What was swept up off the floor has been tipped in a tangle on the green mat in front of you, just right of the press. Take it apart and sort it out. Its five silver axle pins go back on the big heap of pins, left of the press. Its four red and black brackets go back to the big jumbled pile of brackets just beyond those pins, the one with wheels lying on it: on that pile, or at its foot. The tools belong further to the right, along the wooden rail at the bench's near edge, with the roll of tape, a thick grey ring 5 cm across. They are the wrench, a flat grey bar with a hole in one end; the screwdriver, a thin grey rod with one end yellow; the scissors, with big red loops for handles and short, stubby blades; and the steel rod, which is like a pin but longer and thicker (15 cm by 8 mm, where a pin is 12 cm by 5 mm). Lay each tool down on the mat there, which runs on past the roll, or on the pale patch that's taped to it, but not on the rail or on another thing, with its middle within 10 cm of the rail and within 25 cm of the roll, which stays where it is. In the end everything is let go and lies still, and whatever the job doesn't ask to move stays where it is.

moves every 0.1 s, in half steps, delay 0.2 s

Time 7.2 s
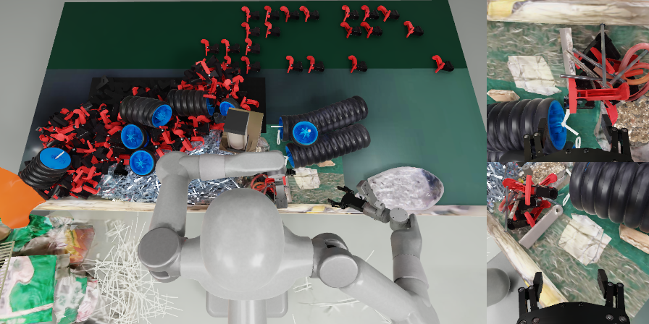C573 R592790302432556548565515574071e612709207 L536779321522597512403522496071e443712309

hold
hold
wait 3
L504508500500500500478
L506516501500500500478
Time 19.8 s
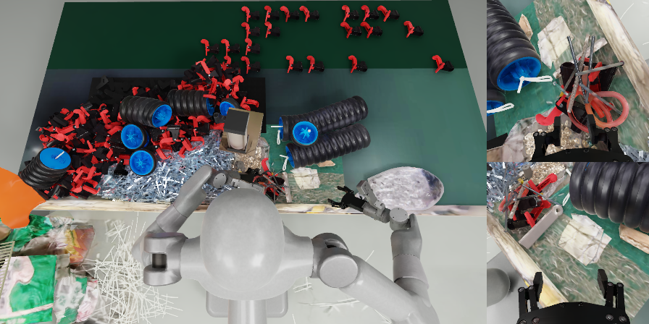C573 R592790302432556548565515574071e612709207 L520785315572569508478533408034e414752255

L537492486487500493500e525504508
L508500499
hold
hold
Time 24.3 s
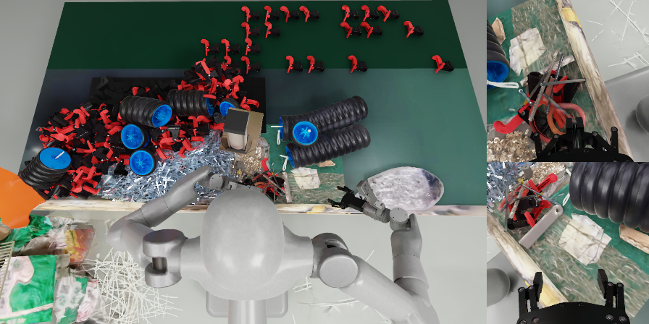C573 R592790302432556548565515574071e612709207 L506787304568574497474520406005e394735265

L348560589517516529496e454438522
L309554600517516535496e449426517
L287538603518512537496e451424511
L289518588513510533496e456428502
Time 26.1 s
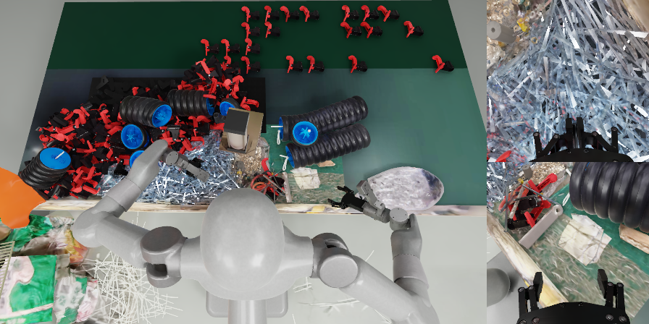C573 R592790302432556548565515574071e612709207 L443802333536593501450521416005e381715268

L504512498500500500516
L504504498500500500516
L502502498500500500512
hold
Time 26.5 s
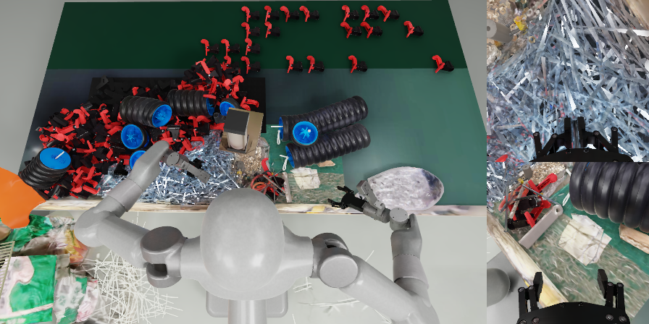C573 R592790302432556548565515574071e612709207 L443804333536593501450521416017e381716268

hold
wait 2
L496484500
L492468501
L488446505502500500508
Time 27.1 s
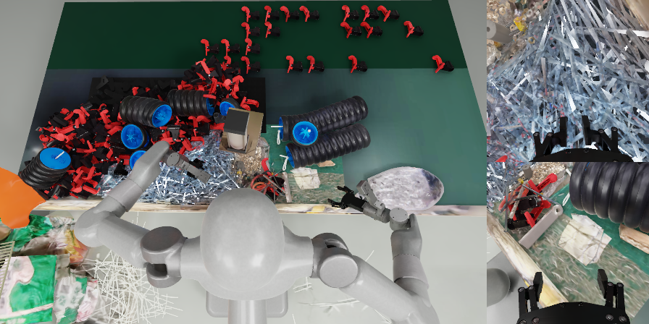C573 R592790302432556548565515574071e612709207 L444803332537593501450520416020e380715268

L490434503502500500508e482460496
L494458505502500502505e488470501
L494486505
hold
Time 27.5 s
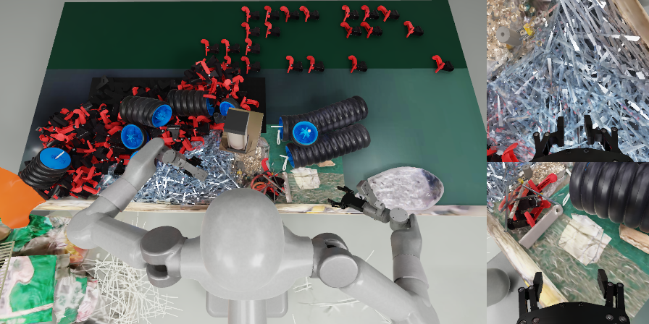C573 R592790302432556548565515574071e612709207 L442793333537593502450521416026e378711267

hold
hold
L518502496e505504506
L567504488500508498500e516512525
L632500471502518498500e533522549
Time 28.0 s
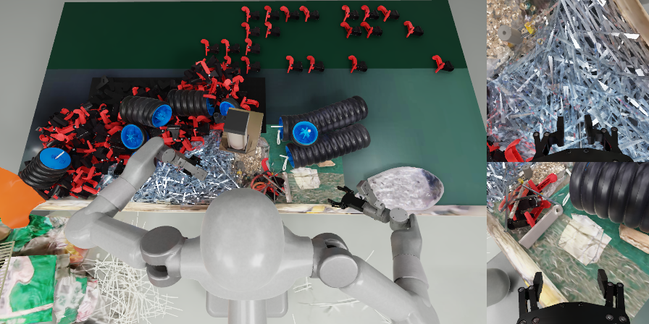C573 R592790302432556548565515574071e612709207 L445794332536593501449520416026e380711271

L675494455504524498500e549526568
L691484436508530497500e559522577
L678478423510530499500e565514576
L649474418510528499500e565508570
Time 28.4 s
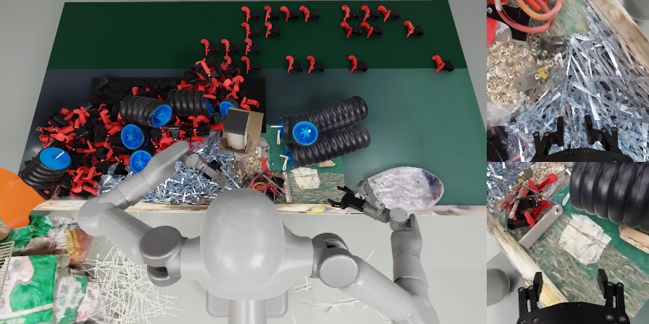C573 R592790302432556548565515574071e612709207 L478792322536593499437523426026e389714281

L610476427510524501500e555502555
L564484452508516501500e535498535
L526492479504508500500e513498513
L506498497
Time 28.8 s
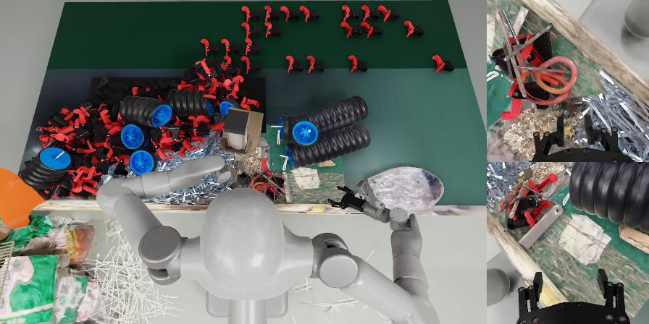C573 R592790302432556548565515574071e612709207 L497789309535594499427527437026e397716291

hold
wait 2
L512498501500504500500e509498507
L538494498504516500500e535492531
L566490498508530503500e568480556
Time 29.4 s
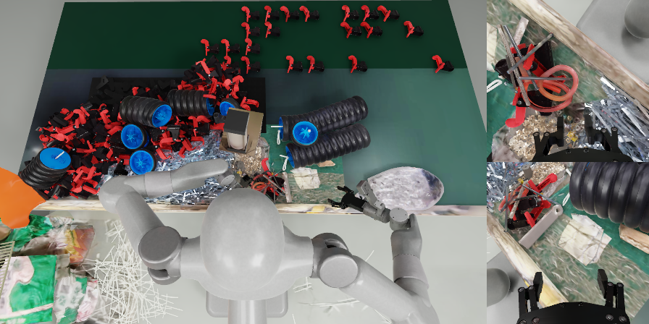C573 R592790302432556548565515574071e612709207 L498788309535594499426527438026e401715294

L586488496513542509500e600466575
L590488496520550516500e622446579
L582490500524554520500e635430570
L567492506528552523500e633422550
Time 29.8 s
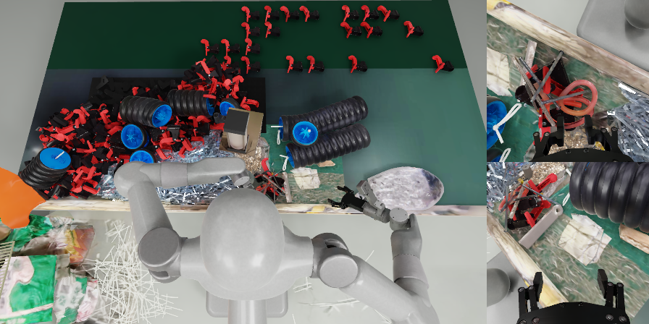C573 R592790302432556548565515574071e612709207 L517786308528596499408526469026e421706306

L546496516529544525500e621426531
L532496517524534522500e598438515
L515498515517520514500e561460504
L505498508507508507500e524484502
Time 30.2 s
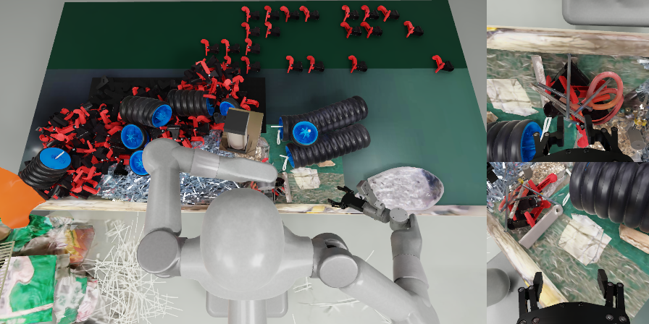C573 R592790302432556548565515574071e612709207 L526785310514598510401514501026e441696313

L498500504
hold
hold
hold
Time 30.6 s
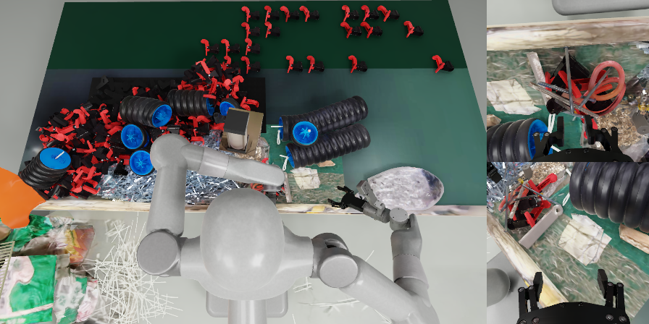C573 R592790302432556548565515574071e612709207 L526785310512599512401512503026e445693313

L502520504500498498500
L507542505
L504548504
L504540502
L502532504
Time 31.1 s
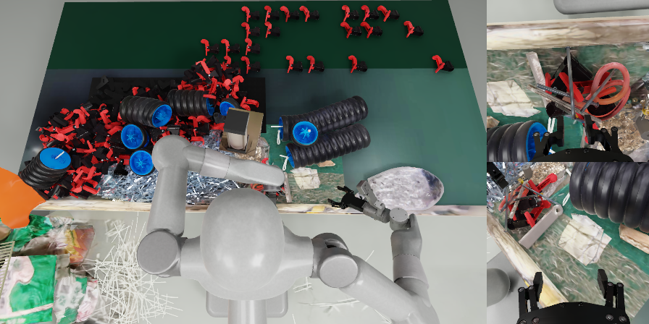C573 R592790302432556548565515574071e612709207 L528792311513598512401513502026e447696313

L502528502
L502516502500500500473
L500506500500500500473e496514498
L500502500500500500484e494510499
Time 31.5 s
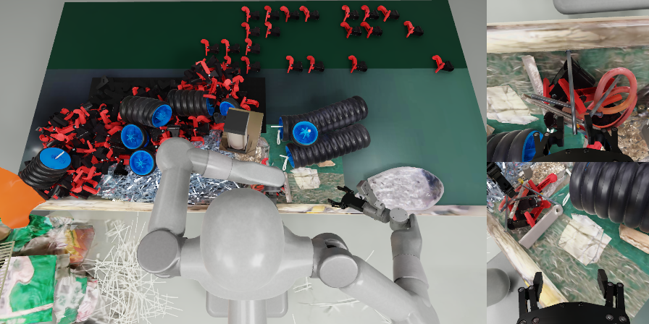C573 R592790302432556548565515574071e612709207 L528796312513598512401513502010e448699312

hold
hold
hold
L498492498
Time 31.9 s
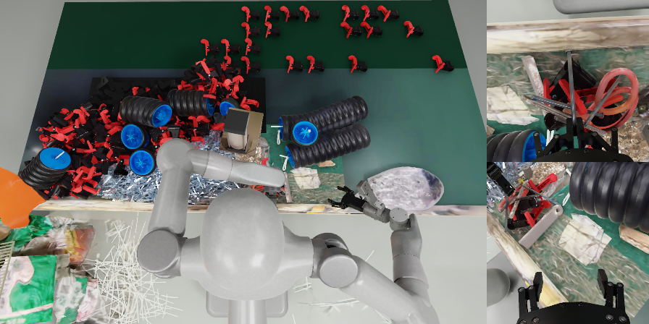C573 R592790302432556548565515574071e612709207 L528796312513598512401513502004e448699312

L498482498
L500466502
L501458506
L501450506
L498444504
